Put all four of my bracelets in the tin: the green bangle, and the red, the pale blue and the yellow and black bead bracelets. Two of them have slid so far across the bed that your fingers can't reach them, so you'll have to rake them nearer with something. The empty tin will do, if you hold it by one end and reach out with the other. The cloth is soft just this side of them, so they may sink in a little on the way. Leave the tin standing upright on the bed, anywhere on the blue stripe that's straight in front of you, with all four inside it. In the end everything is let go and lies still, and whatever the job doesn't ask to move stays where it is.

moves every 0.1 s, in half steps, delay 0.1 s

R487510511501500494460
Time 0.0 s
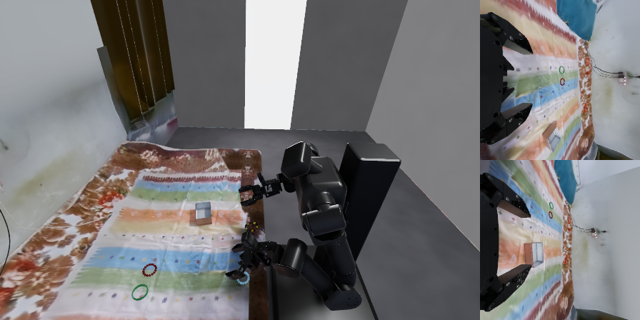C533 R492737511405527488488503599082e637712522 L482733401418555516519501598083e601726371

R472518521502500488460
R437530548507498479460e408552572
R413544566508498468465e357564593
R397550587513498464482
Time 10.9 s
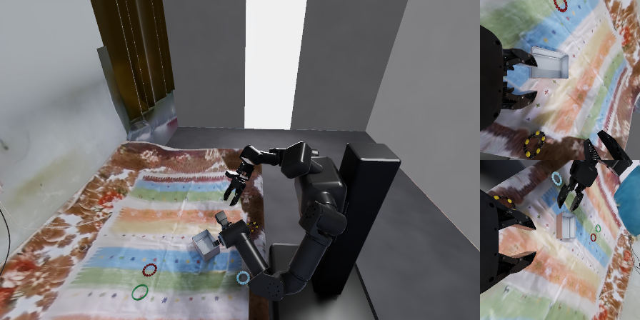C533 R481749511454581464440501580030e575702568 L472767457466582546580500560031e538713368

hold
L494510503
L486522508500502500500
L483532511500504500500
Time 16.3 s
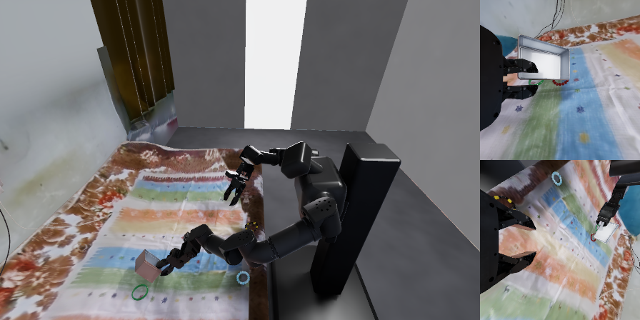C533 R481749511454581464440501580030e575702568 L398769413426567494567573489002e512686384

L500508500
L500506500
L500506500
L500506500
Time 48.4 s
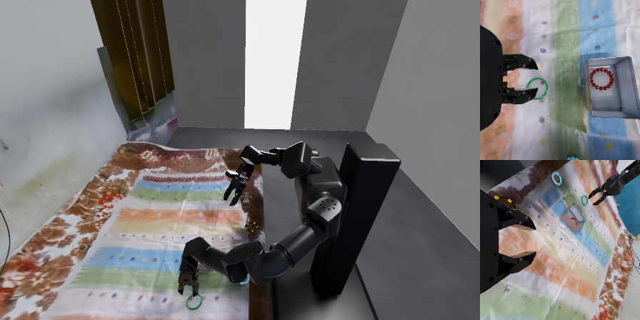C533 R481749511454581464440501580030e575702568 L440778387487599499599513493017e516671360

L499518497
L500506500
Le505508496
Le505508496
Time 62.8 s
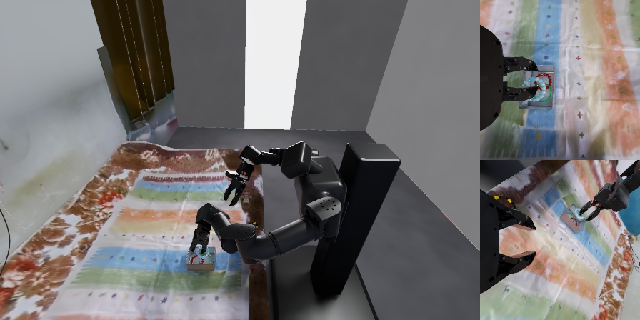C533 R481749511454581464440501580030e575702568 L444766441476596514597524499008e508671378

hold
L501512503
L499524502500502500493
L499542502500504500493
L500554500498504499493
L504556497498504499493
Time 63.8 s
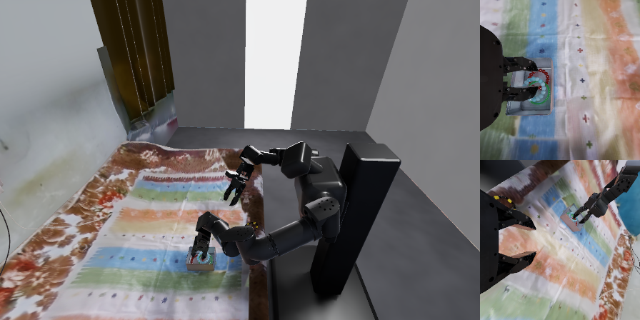C533 R481749511454581464440501580030e575702568 L443780442477596515597524495008e509678381

L501506498
hold
hold
hold
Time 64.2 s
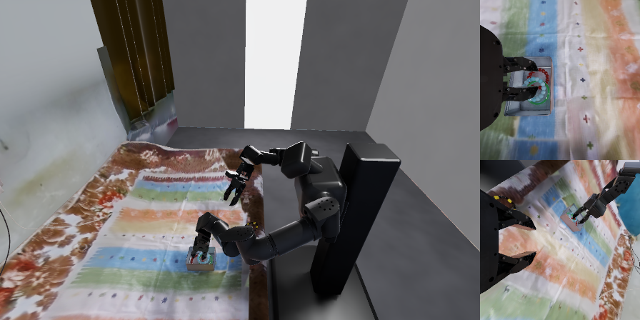C533 R481749511454581464440501580030e574701568 L443781441477596514597524495008e509678382

hold
R510506494506492497494 L501500498500502500514
R520514488513484493494 L500496500500502500510
R543530476523466488495 L501478498500500500507
R564542467532452483500e436432524 L501460498
R577550460538442480500e417434509 L506428473
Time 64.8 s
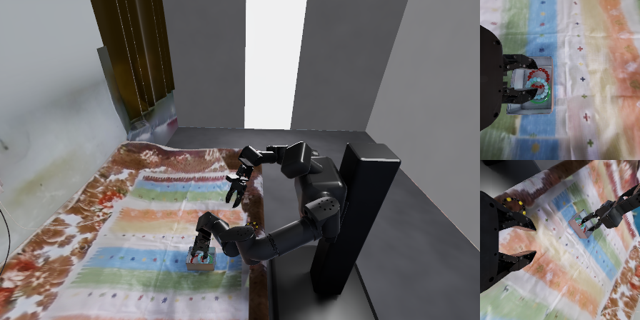C533 R489754508468589469424495565025e566695570 L444778441477596514597524494016e510675378

R579550461539440478500 L509406450
R580554459539440478500 L506422410
R580556459541440479500 L509450384
R571562466536448481500 L515468365
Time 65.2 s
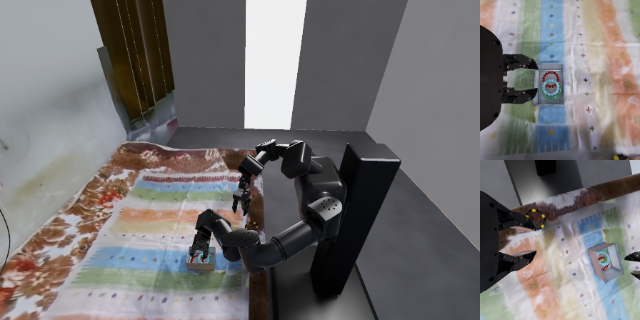C533 R504765499492599487404495527025e549686566 L447764425477596515597524495016e514667363

R556564476529456484500 L516468367e563482395
R532554492518476492500 L517468370e569486403
R513540501509490496500 L518470373
R503520504e488492493 L514472389
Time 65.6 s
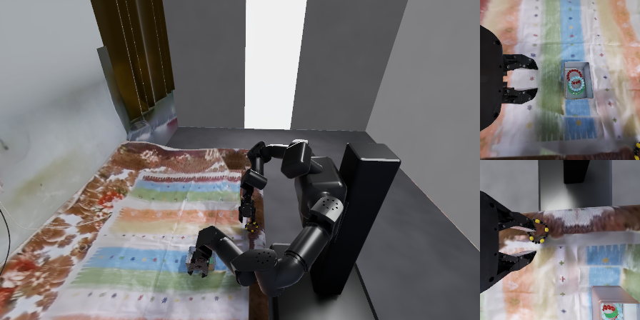C533 R512775496500600500400500506025e537684558 L451758398477596515597524494016e525663344

R502506501e490486497 L509476405
R493498501 L507484438
L506490460
L502494483
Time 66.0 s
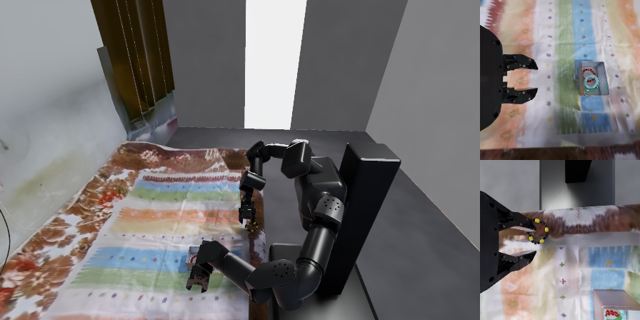C533 R512776496500600501400500506025e536683557 L452755384477596515597524495016e534661336

L500496496
hold
hold
R501506503500500500506
R500512504500500500506
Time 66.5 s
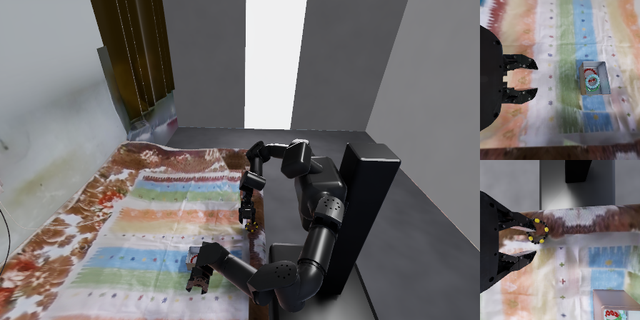C533 R512776496500600500400500506025e536683557 L452755383477596515597524495016e535661335

R499514506500502500505
R501514507
R500514509
R498514508e497486505
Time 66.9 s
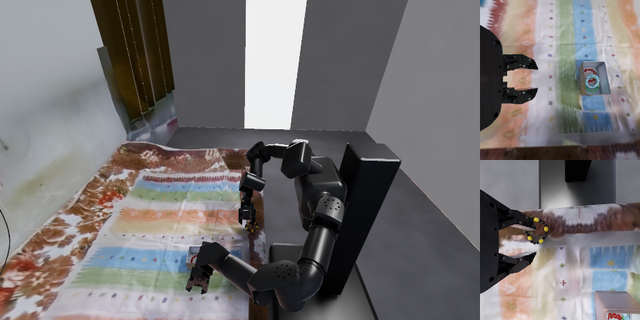C533 R511779497500600500400500506030e536683557 L452755383477596515597524495016e535661335

R500514509e495486504
R493512508
R499512506
R500510504
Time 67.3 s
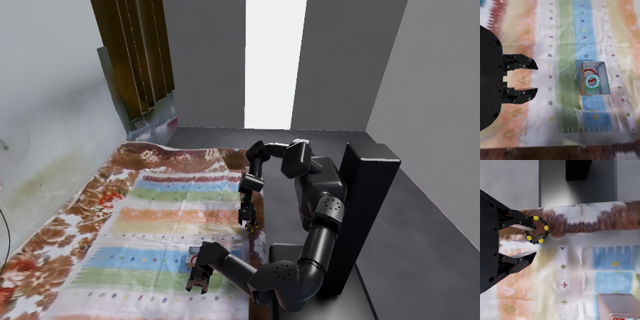C533 R511782498500600500400500507030e536682557 L452755383477596515597524495016e535661335

R501510503
R501510503e496490500
R500510500e493486501
R495506502
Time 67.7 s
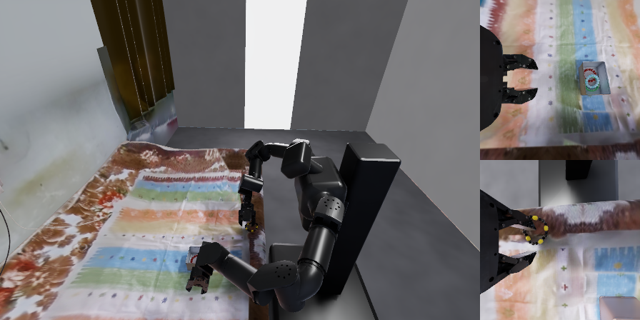C533 R512783498500600500400500507030e535682557 L452755383477596515597524495016e535661335

R497506501
R499506502
R500508500
R502508501
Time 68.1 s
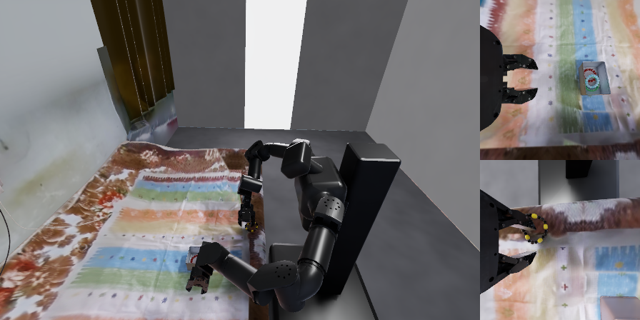C533 R511785498500600500400500507030e534681556 L452755383477596515597524495016e535661335

R502508501e494488499
R500508500e493484501
R500500500
hold
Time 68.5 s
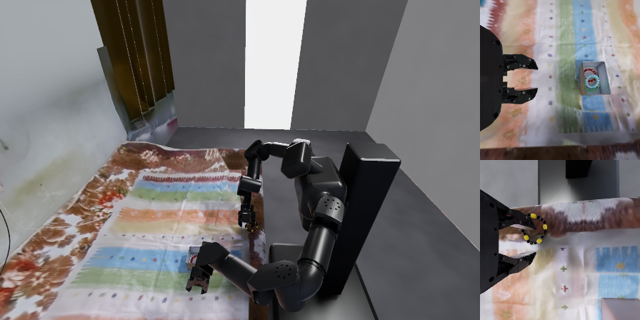C533 R511785498500600500400500507031e533680556 L452755383477596515597524495016e535661335

R500498500
hold
hold
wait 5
R500500500500500500469
